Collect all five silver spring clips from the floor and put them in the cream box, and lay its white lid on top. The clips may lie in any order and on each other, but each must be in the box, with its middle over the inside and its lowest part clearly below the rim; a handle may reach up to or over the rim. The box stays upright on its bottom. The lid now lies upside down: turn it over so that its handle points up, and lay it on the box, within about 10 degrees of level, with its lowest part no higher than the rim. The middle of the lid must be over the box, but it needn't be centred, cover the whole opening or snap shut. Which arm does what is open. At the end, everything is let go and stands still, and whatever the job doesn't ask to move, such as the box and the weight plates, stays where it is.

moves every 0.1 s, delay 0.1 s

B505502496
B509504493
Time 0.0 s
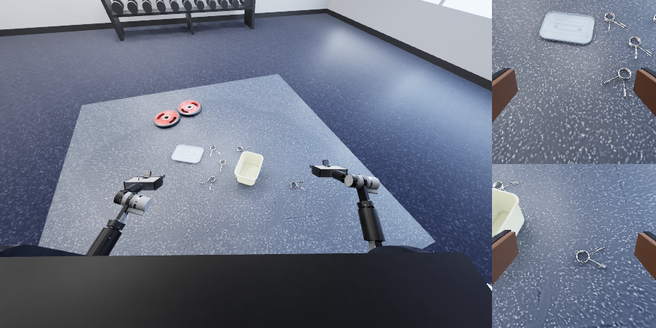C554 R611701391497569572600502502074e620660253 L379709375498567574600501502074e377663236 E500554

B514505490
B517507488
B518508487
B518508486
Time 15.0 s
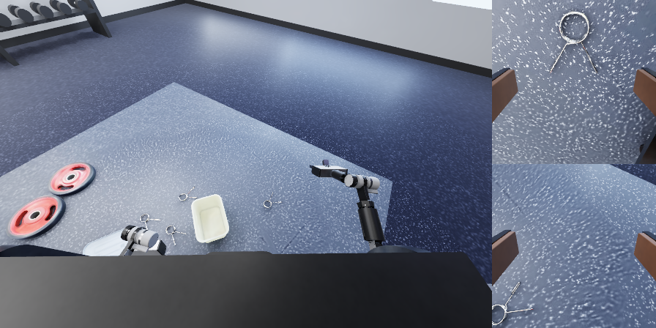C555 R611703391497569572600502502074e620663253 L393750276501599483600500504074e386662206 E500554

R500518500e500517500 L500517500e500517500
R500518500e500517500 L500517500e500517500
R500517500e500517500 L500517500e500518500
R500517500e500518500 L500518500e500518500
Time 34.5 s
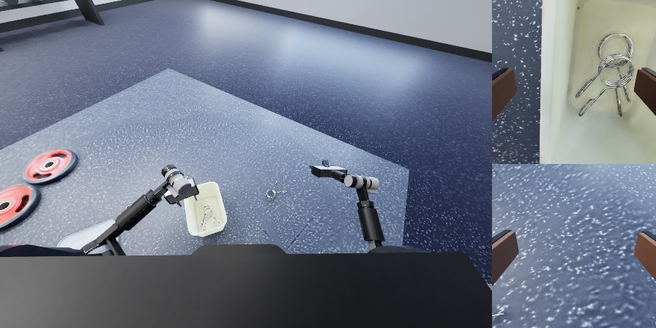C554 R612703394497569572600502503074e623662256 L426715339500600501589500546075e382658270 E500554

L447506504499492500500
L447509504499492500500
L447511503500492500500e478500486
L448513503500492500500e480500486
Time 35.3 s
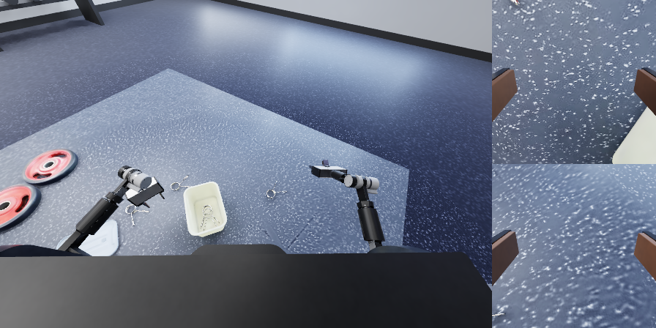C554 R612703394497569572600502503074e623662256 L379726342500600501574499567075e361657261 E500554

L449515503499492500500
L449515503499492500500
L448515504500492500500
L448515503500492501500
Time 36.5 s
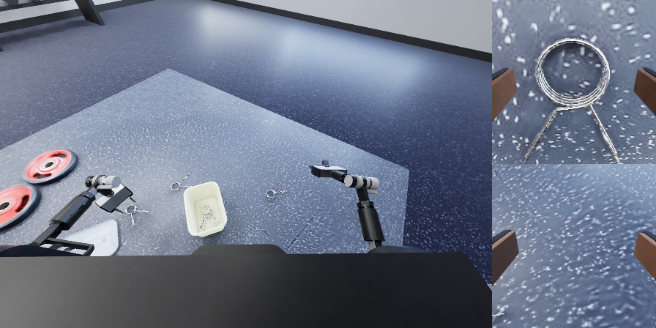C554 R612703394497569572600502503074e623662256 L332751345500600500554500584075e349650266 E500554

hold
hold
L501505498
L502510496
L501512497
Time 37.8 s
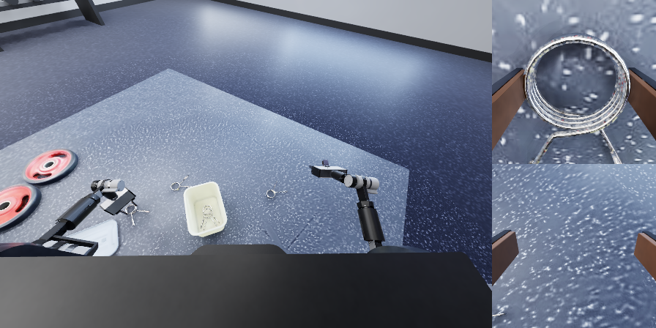C554 R612703394497569572600502503074e623662256 L333758344500600500554500584059e351650268 E500554

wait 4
L501487500
L503474500
L517469501501503500490
L531466502501506501490
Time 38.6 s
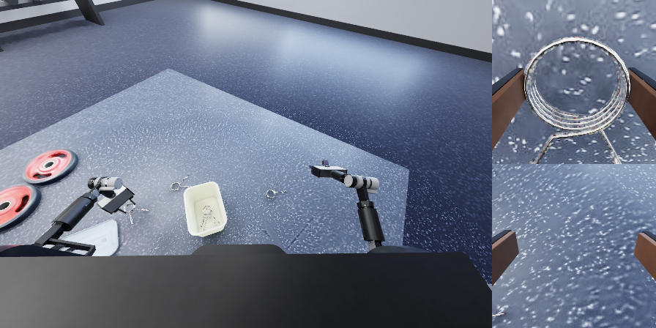C554 R612703394497569572600502503074e623662256 L336748344500600501556499583059e351651264 E500554

L539468502501508501490
L543471503502508501490
L544472503502508501490
L544471503501508500490
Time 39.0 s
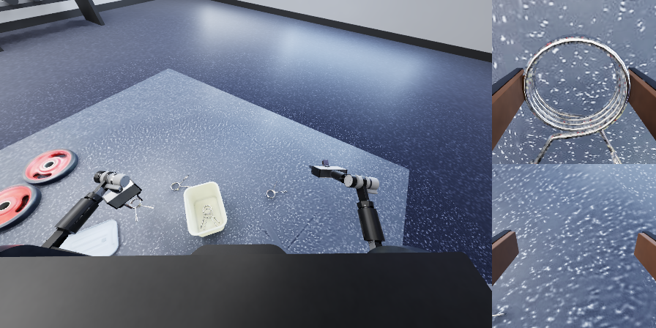C554 R612703394497569572600502503074e623662256 L355734345498600503566499575058e354654260 E500554

L544471503501508500490
L544471503502508501490
L545472503502508501490e522506505
L546473504502508501490e524506509
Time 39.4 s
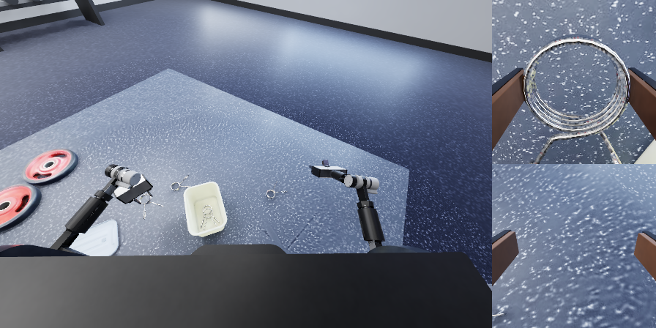C554 R612703394497569572600502503074e623662256 L374721346497600505575499567059e361656262 E500554

L548476504502508501490
L549479504501508500490
L551483504501508500490
L552486504502508501490
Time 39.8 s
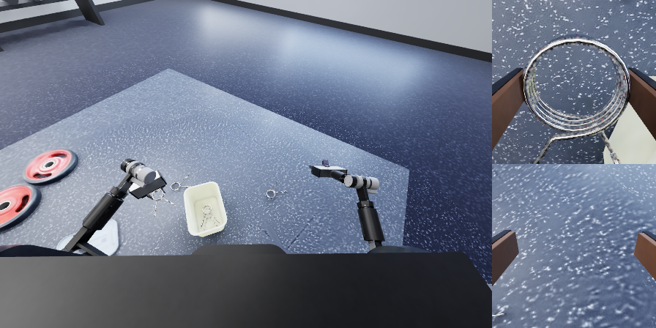C554 R612703394497569572600502503074e623662256 L396712348497600507582499557059e371658267 E500554

L553491504502508501490
L553494504501508501490
L553495503501508501490
L553496504502508500490
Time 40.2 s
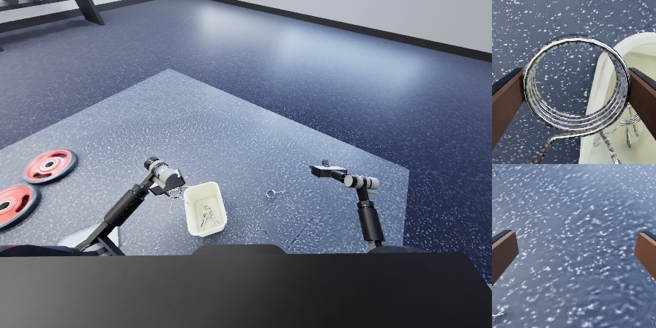C554 R612703394497569572600502503074e623662256 L419709350496599509589499546059e384657273 E500554

L553498503501508501490e535498509
L553499503501508501490e536496510
L546515503501507500490
L537531502501506501490
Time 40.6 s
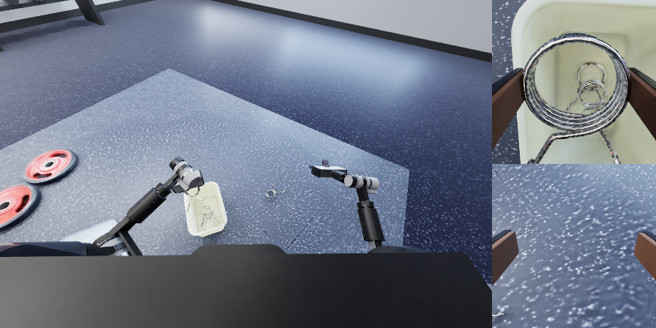C554 R612703394497569572600502503074e623662256 L441712352496599512594499535059e396656276 E500554

L519543500
L504551500
L499549499
L499544498
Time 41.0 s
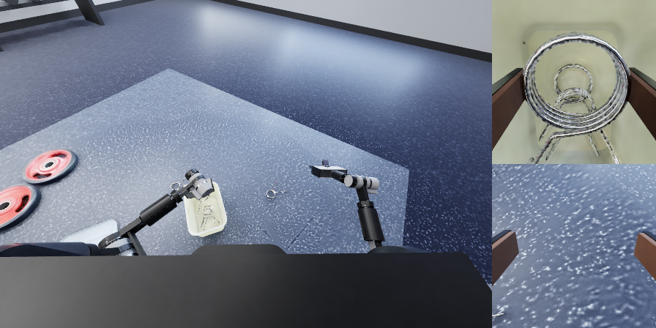C554 R612703394497569572600502503074e623662256 L446732353496599513595500532059e400656276 E500554

L499532498e497499504
L499522499e496498506
L499518501
L500515500
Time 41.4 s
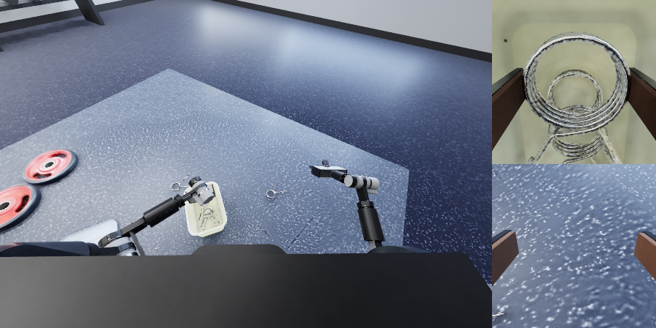C554 R612703394497569572600502503074e623662256 L446744352496599512595500532059e399656277 E500554

L500507500500500500516
L499501500500500500516
L500501500500500500509
hold
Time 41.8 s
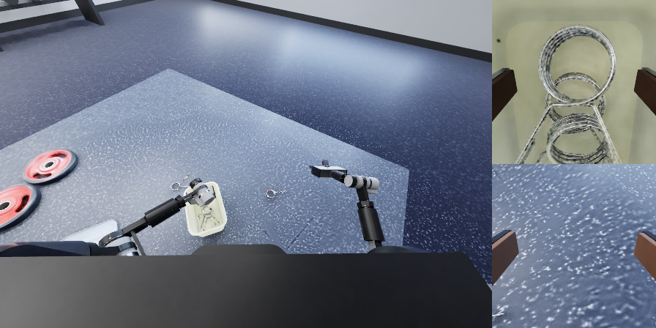C554 R612703394497569572600502503074e623662256 L446746352496599513595500532075e400656277 E500554

hold
hold
hold
hold
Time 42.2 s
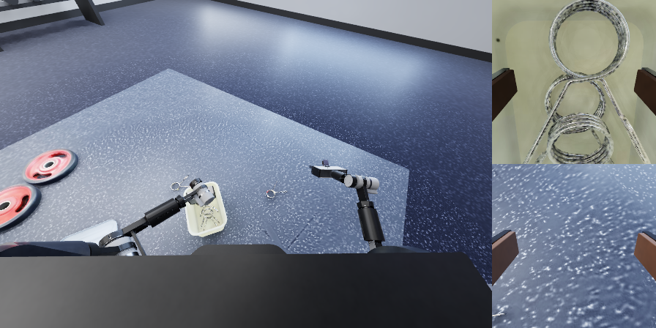C554 R612703394497569572600502503074e623662256 L446746352496599513595500532075e399656277 E500554

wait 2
L500488500
L500475500
L500463500
L500454500
L496453503
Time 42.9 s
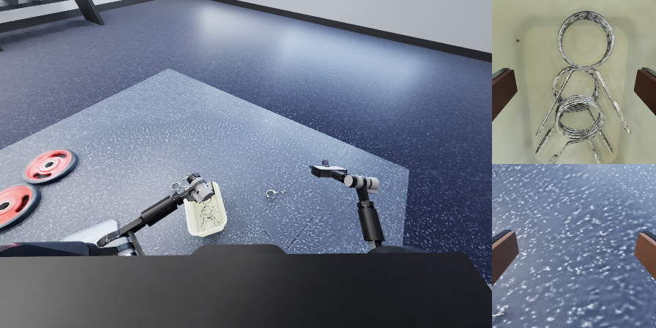C554 R612703394497569572600502503074e623662256 L446730352495599512595500533075e397656278 E500554

L491453507
L475469515502510499500
L461485522503519499500
L453493523503519500500
